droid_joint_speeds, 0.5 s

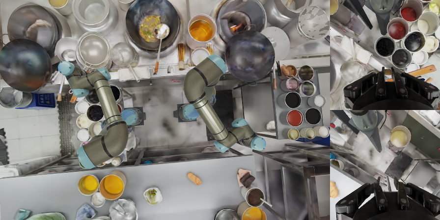R joints -57 -110 127 -108 -91 0, -204 -519 242, -1 -1 -100, 56 -83 0, 46. L joints 112 -106 124 -110 -91 -15, 285 482 245, 2 0 -100, -60 80 -1, 22. Camera -14 -1 1349, 4 -3 -100, -8 -100 3

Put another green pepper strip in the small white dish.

[1.05, 0.01, -0.01, 0.00, -0.01, 0.46, 0.47, 0.92, -0.10, 0.05, 0.06, 0.01, 0.23, 1.00]
